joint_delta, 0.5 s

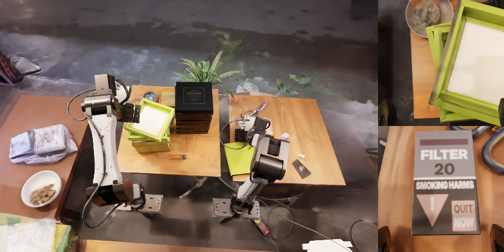R joints -15 101 44 3 -13 -16, 388 -283 18, 60 8 -80, 10 -99 -2, 87. L joints 13 77 99 -84 5 12, 274 266 317, 47 1 -88, -1 -100 -2, 98. Camera -162 10 1000, 51 1 -86, 5 -100 3

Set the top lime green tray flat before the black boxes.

R521378532347447430501
